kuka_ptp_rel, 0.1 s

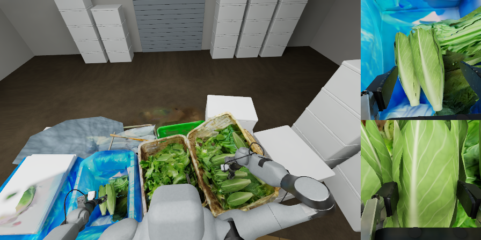R joints -81 -31 30 113 40 -18 -50, 372 -352 531, 10 8 -99, 99 -5 9, 67. L joints 8 34 67 -121 -93 9 -3, 276 547 476, 57 10 -82, 18 -98 0, 79. Camera -78 -18 1616, 68 -1 -73, -4 -100 -2

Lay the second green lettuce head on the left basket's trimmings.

R: PTP_REL {A1 1.11, A2 -1.36, A3 1.50, A4 0.09, A5 1.80, A6 -0.89, A7 -1.78}
R: GRIP(60.1)
L: GRIP(79.2)
